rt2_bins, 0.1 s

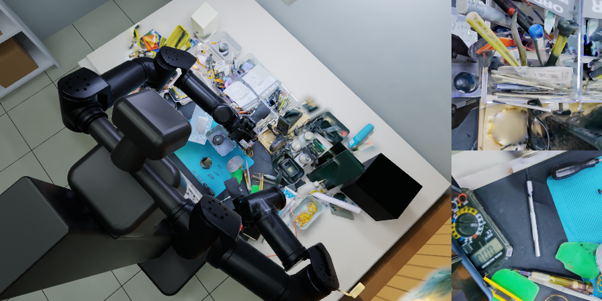R 136 -266 69, 1 0 -100, 92 -39 0, 68. L 419 -53 35, 35 -3 -94, -8 -100 0, 41. Camera 32 -283 1234, 21 20 -96, 70 -72 0

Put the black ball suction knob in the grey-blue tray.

0 128 128 128 128 128 128 93 128 128 128 128 128 128 158
